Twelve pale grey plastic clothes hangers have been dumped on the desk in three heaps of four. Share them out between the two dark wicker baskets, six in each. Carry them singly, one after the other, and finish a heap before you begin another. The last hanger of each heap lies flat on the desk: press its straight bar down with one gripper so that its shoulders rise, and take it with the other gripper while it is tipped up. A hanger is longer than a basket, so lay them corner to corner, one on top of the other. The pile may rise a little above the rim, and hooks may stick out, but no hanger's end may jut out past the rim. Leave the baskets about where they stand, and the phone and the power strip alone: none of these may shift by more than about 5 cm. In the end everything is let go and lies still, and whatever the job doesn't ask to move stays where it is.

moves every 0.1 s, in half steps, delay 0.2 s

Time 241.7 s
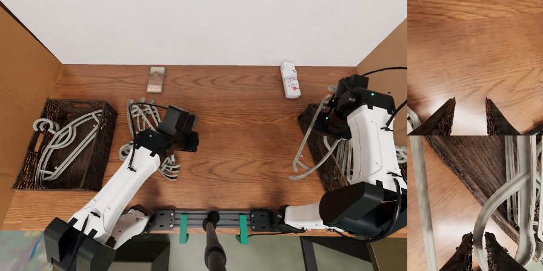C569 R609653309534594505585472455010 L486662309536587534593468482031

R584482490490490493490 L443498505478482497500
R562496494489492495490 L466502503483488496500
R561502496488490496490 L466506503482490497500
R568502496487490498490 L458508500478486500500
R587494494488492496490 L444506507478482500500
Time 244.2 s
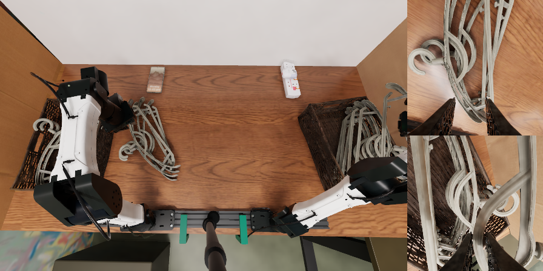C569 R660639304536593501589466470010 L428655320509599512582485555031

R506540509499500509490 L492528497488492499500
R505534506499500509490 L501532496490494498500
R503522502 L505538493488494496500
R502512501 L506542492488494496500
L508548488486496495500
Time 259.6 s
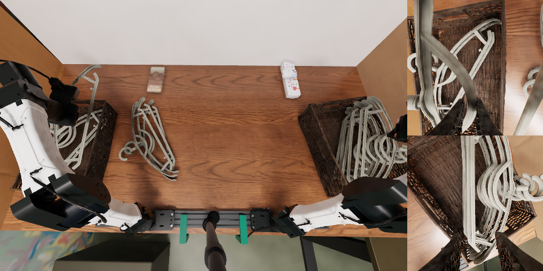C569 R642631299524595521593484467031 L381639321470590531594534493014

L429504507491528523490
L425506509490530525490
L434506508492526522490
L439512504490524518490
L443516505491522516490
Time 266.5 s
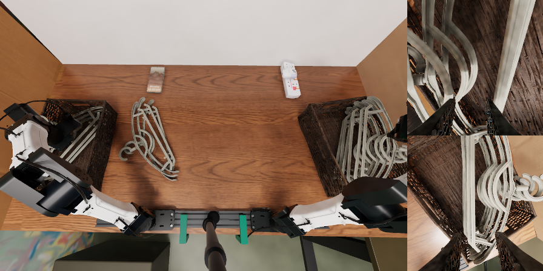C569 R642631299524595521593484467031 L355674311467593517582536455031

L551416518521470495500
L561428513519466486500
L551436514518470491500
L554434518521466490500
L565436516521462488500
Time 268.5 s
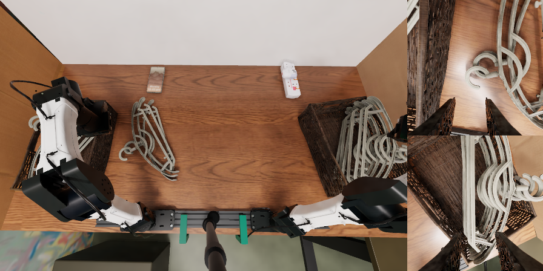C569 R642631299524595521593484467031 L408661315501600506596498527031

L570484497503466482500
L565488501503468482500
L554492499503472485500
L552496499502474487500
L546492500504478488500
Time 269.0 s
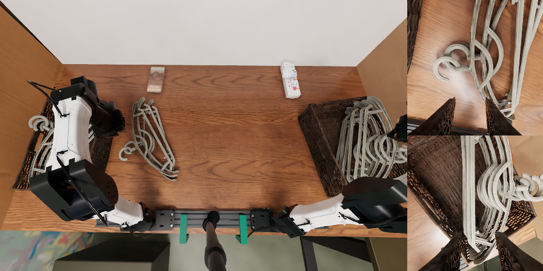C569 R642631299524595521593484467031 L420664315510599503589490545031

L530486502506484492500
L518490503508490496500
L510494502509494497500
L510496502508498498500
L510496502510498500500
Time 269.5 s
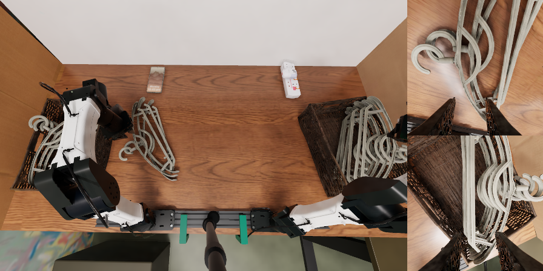C569 R642631299524595521593484467031 L426666314514599501584488553031

L509494504510500500500
L509496501508500498500
L508490503508500498500
L508486503508500498500
L505484503510500500500
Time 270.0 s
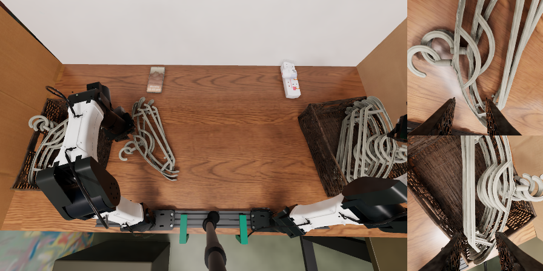C569 R642631299524595521593484467031 L426670314514599501584488553031

L505484503510500500500
L505482503508500498500
L505482503508500498500
L502488504
L501494503
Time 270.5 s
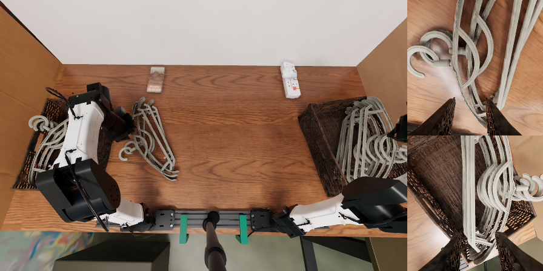C569 R642631299524595521593484467031 L427669314514599504584486553031

hold
hold
hold
L503522502
L508542506
L514568500497498501500
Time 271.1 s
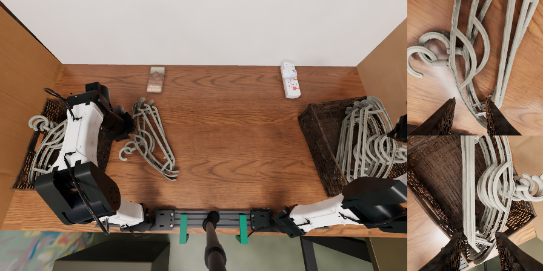C569 R642631299524595521593484467031 L427668315514599506584484552031

L517576497
L516576494493498500500
L510554492491498499500
L508552491491498499500
L506552495491498499500
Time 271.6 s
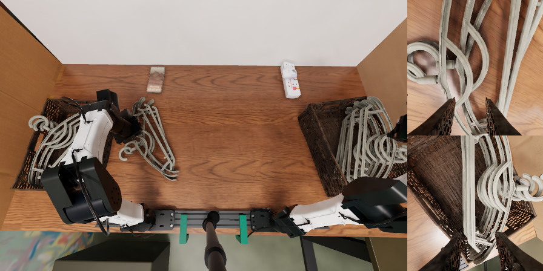C569 R642631299524595521593484467031 L430679317513599510584483552031

L507556493488498499500
L507552490488500499500
L505540489488500499500
L502536490491500499500
L503536492491500499500
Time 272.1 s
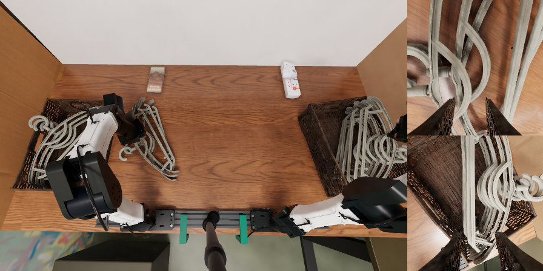C569 R642631299524595521593484467031 L431685318513599510584483552031

L504540491491500499500
L504542491488500499500
L505540489488498499500
L504534491491498499500
L502528490491498499500
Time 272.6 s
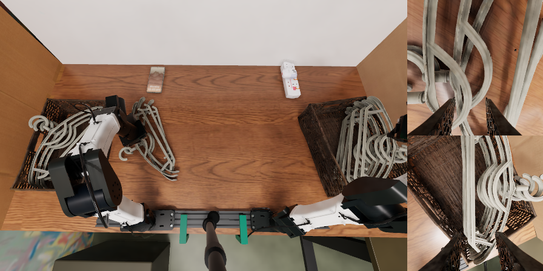C569 R642631299524595521593484467031 L431688318513599510584483552031

L502524490491500499500
L502524490491500499500
L502522490491500499500
L502524490491500499500
L501518491493500500500
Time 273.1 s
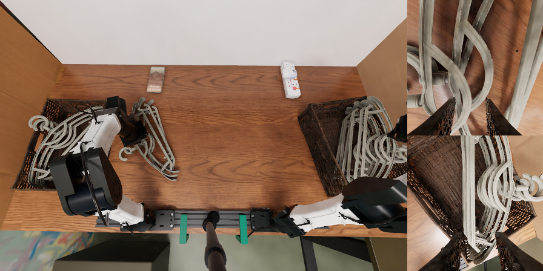C569 R642631299524595521593484467031 L431689318513599510584483552031

L501512496
L498504499
hold
hold
hold
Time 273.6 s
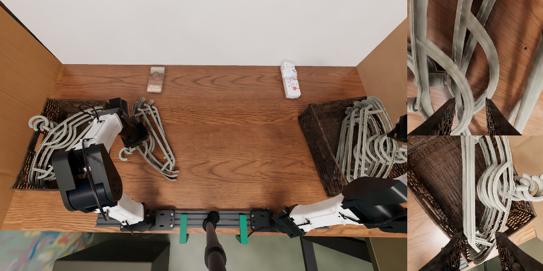C569 R642631299524595521593484467031 L431692317514599507583484553031

L498500499499500502469
L500500500499500502469
L500500500500500500487
L500500500500500500487
L500500500500500500487
L500482500
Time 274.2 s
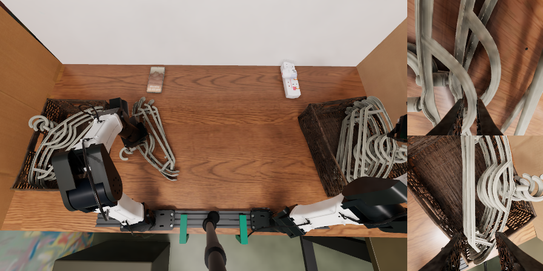C569 R642631299524595521593484467031 L431692317514599507583485553014

L500466500
L498436506
L497408515506500502490
L495390525513500502490
L495382528518502505490
L495394525518502505490
L494412523517500504490
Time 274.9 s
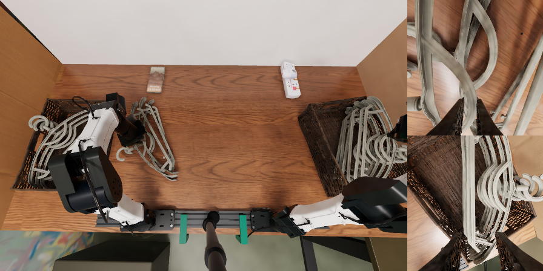C569 R642631299524595521593484467031 L432680315515599500583487554014

L495438518515500503490
L495454514513500502490
L496462512513500502490
L496462512513500502490
L495462514512500504490
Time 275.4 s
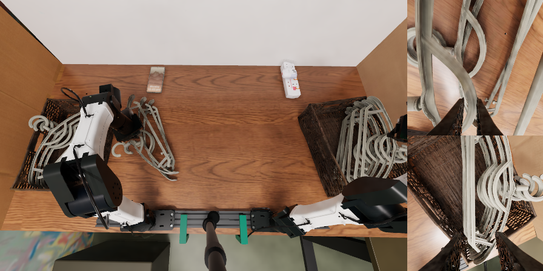C569 R642631299524595521593484467031 L432674316515599502583487554014

L495462514512500504490
L495468511510500502490
L497482505506500502490
L499494502
hold
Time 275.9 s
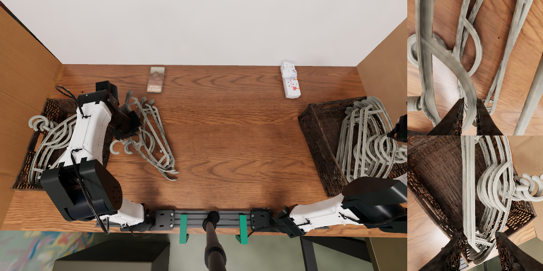C569 R642631299524595521593484467031 L431669318513599507583485553014

hold
L492486502502506504490
L486472503505512511490
L471452507509522518490
L455438508512530525490
L437434510514538532490
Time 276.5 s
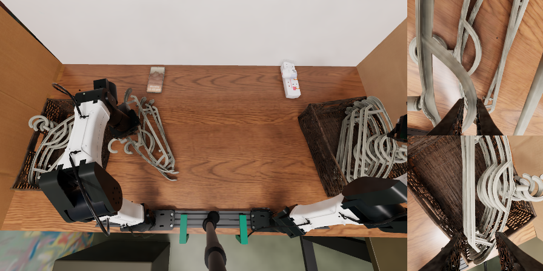C569 R642631299524595521593484467031 L430665318511599507586487550014

L421436509515542535490
L411446506509542536490
L409454505507544536490
L430470503502536528490
L428478502501536527490
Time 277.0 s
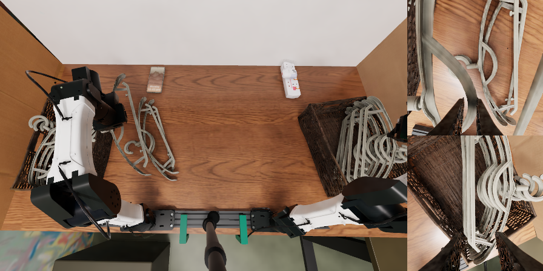C569 R642631299524595521593484467031 L417652320494598517596501529014

L422478504501536527490
L428482506500530524490
L423482510499532526490
L417486511498536528490
L424494511497532525490
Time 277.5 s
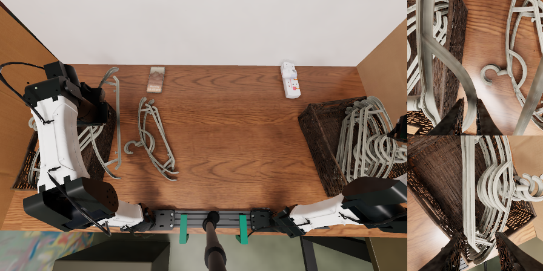C569 R642631299524595521593484467031 L405646320483596522598514513014

L421500509493532524490
L417502511492534526490
L422502511493530524490
L420502510490530525490
L416500512489532526490
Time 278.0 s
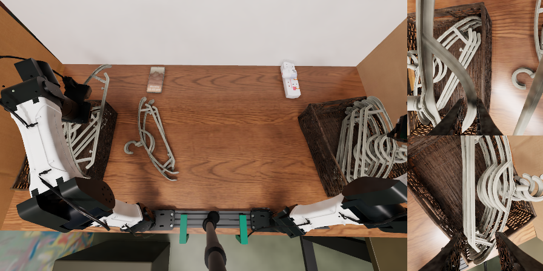C569 R642631299524595521593484467031 L390640322472592529595531496014

L422504511491530523490
L418504509488530524490
L414504509487532525490
L422506511488528524490
L428514506488526521490
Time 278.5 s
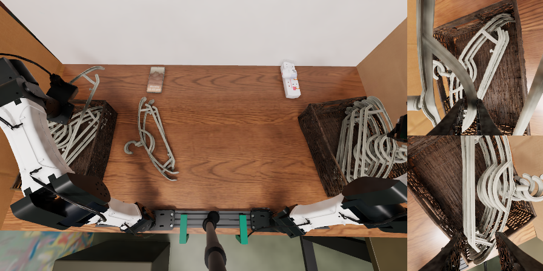C569 R642631299524595521593484467031 L376636323462586533587546481014

L435520506487524518490
L438520506488520514490
L446524504488518511490
L461522507492514509490
L472530505493510503490
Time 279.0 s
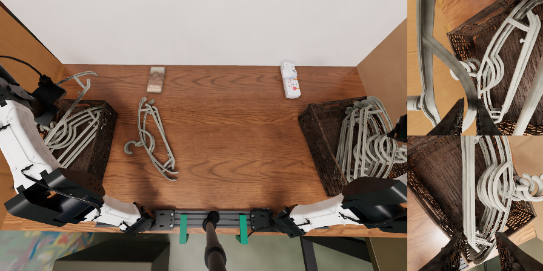C569 R642631299524595521593484467031 L363635324455582535576556468014

L479536502494506498490
L481544499493504495490
L483550500493502493490
L486556500492502490490
L487562498492502490490
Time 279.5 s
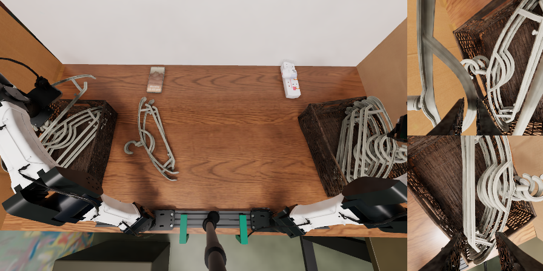C569 R642631299524595521593484467031 L359634323452580536572559464014

L488560499494502488490
L493556500494502488490
L494552501492504490490
L496550502494504491490
L496550502494502491490
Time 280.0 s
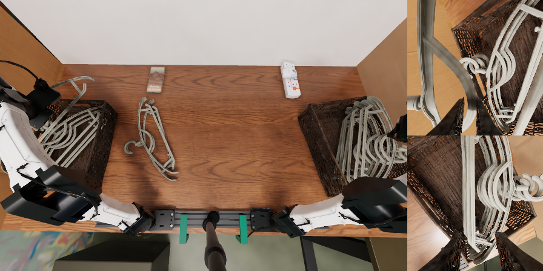C569 R642631299524595521593484467031 L358636323453581535573559464014

L497550501494502491490
L497540501494502491490
L499524502496502495490
L499508502
hold
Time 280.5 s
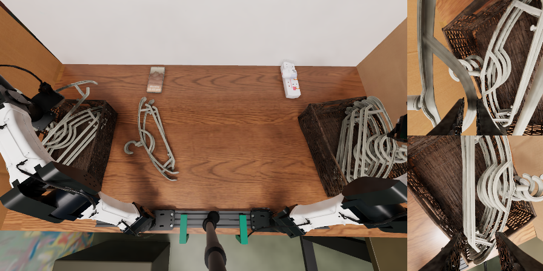C569 R642631299524595521593484467031 L357642323456583534574555462014

hold
hold
L493516493499498497490
L486534485497498493490
L477556477495498489490
L473568476494498488490
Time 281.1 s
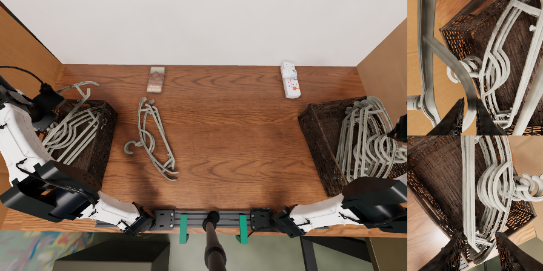C569 R642631299524595521593484467031 L357643323457584533575554461014

L473574479492500487490
L476570481494502488490
L485548490496502492490
L490540490496504492490
L490534493497504493490
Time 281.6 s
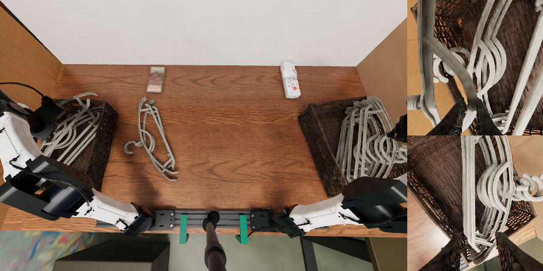C569 R642631299524595521593484467031 L350657317463589528580546461014

L488536492497502493490
L490536490497502493490
L495526494
L498522499495502497490
L499520502494502498490
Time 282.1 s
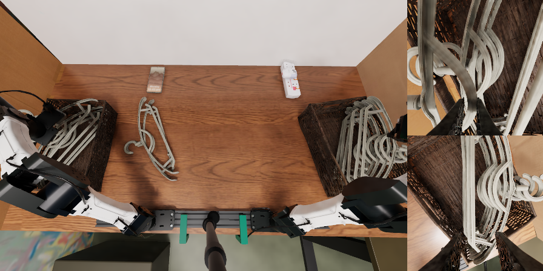C569 R642631299524595521593484467031 L348663315467590527581542459014

L498522503491500499490
L499516502491500499490
L501508506489500502490
L502500511488500504490
L498494510490498508490
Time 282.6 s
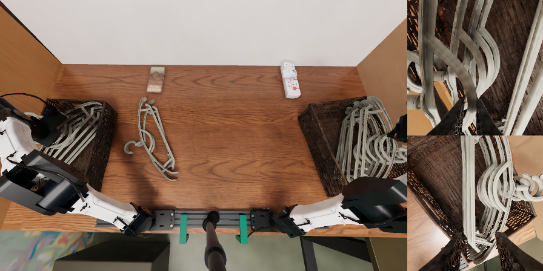C569 R642631299524595521593484467031 L349668315470592525582538457014

L494490508493498507490
L493486507497496508490
L493484507498496506490
L493486507498498506490
L493486507498498506490
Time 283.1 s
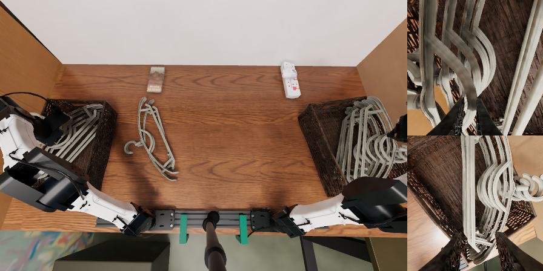C569 R642631299524595521593484467031 L349669315470593521582536455014

L495488507
L497492505
L498496503
hold
hold
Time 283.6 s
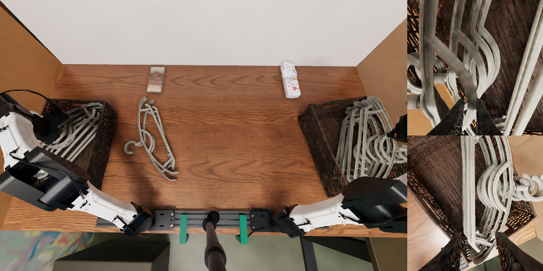C569 R642631299524595521593484467031 L348667316468592520581538455014

hold
L500500500500500500519
L500500500500500500519
L500500500500500500515
hold
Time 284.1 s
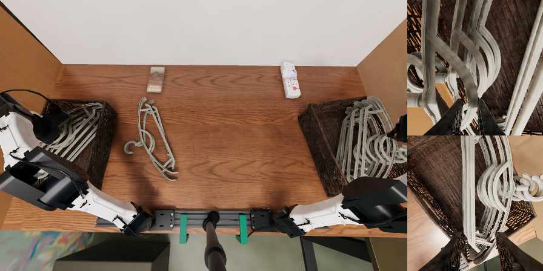C569 R642631299524595521593484467031 L348667316467592520581538456030

hold
hold
L507486497
L513470495
L523446494501498498500
L532424496506494499500
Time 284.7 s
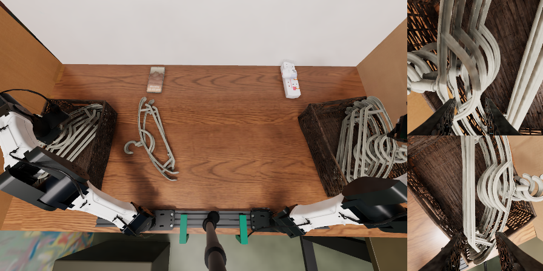C569 R642631299524595521593484467031 L349667315468593519581537455031

L554430503509484497500
L572440508512476494500
L576450509512472494500
L581468505510468490500
L586484499507464486500
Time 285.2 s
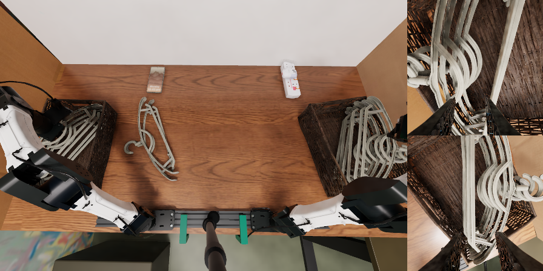C569 R642631299524595521593484467031 L358660316473595516586531459031

L585492493504464483500
L587494494504462483500
L588494495504460483500
L586492496506462485500
L587494497506460485500
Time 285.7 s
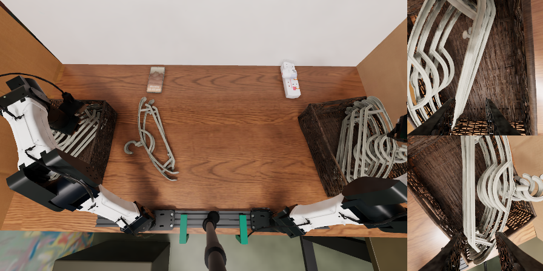C569 R642631299524595521593484467031 L377660318481597512595522478031

L591494495504460483500
L588496495504462483500
L590496497504462483500
L593496496503460482500
L588496495503462482500
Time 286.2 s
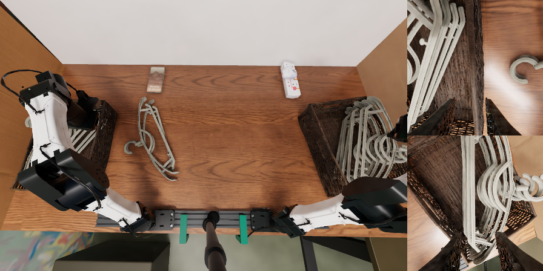C569 R642631299524595521593484467031 L393661320487599508599514497031

L590498497503460482500
L591498495501458481500
L589498494500460483500
L591498495498460482500
L592500493498458482500
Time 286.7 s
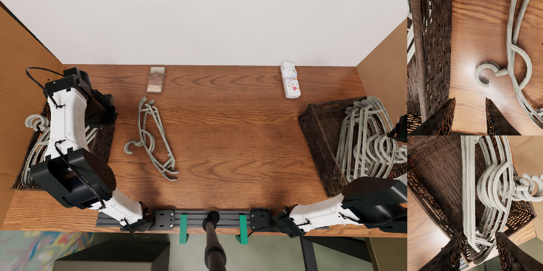C569 R642631299524595521593484467031 L410662323494600505598505517031

L588500493498460482500
L581506493497462483500
L570508490496466485500
L560510488496472488500
L551510486496476488500
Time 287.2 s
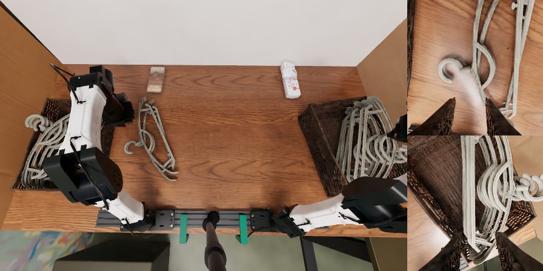C569 R642631299524595521593484467031 L426664325502600502593497536031

L536508486497482491500
L524510487499486494500
L515516489501492496500
L511518488499494497500
L509514487
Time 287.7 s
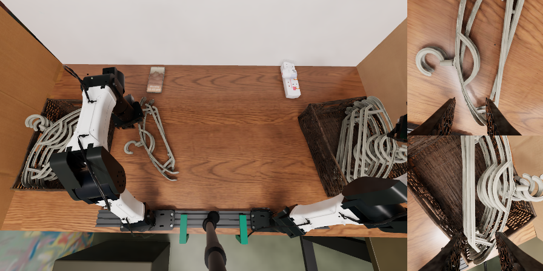C569 R642631299524595521593484467031 L432667324506600500589495545031

L509514487
L509516487
L509512487
L507506486
L506502487
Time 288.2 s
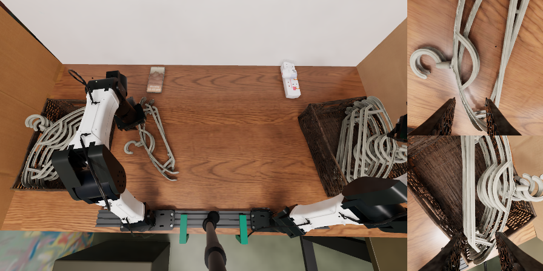C569 R642631299524595521593484467031 L432670324506600500589495546031

L506500487
L506500487
L506500487
L506496492
L505492496
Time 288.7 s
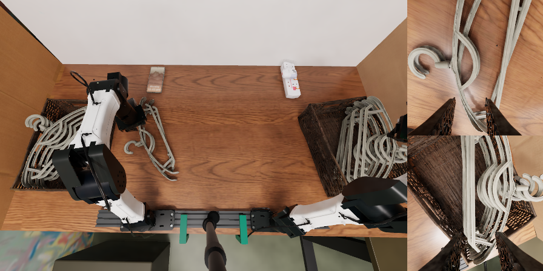C569 R642631299524595521593484467031 L433672323506600499588495547031

L503492499
L501496498
hold
hold
hold
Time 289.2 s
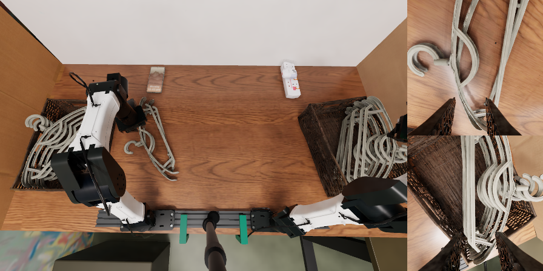C569 R642631299524595521593484467031 L433671322507600500588494547031

hold
L502524501502500497500
L503546502503502495500
L507568497502502494500
L509574494
L507570493
L506550492
L506546495495502497500
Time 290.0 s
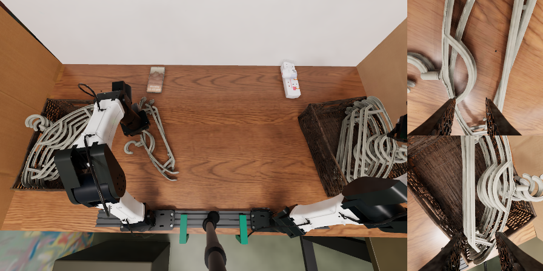C569 R642631299524595521593484467031 L434681324509600505588490546031

L505550496495500497500
L506552495492500497500
L506552492490500498500
L506542492490500498500
L504538491491500499500
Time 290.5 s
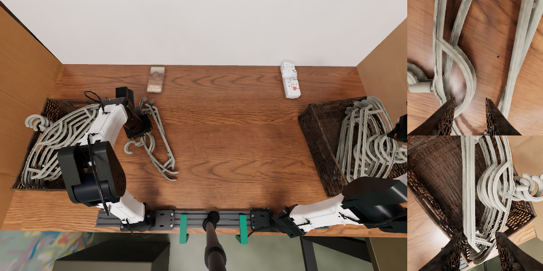C569 R642631299524595521593484467031 L435687324509599508588488546031

L505538493491500499500
L505540493491500499500
L503542492491500499500
L504542491491500499500
L502536490491500499500
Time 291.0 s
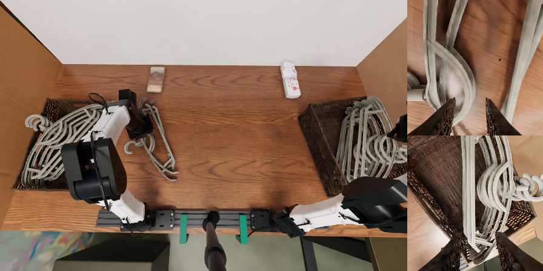C569 R642631299524595521593484467031 L435691324509599507588488546031

L501530491491500499500
L501526491491500499500
L502524494491500499500
L502524494491500499500
L500524493491500499500
L501518496494500498500
